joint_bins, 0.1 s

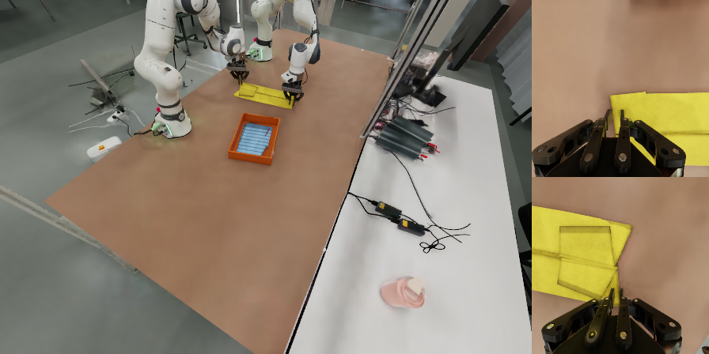R joints 82 27 2 -121 -2 150 152, 60 53 23, 0 1 -100, -91 -41 -1, 15. L joints -18 49 -34 -93 36 129 12, 476 36 20, -1 1 -100, -98 -19 0, 23. Camera 873 -1142 877, -24 53 -81, 88 48 5

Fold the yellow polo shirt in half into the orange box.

129 128 127 129 130 127 127 0 129 128 128 127 128 129 128 1
